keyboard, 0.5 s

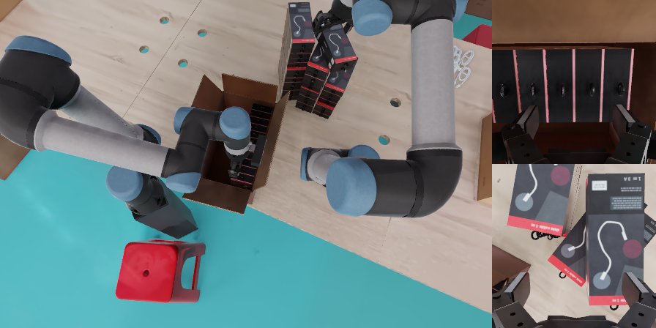R 256 687 678, -5 98 18, 97 1 22, 85. L -31 914 342, 0 100 0, -26 0 -97, 69. Camera 1122, -1 94 35, 100 1 0

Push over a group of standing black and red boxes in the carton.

L> f10
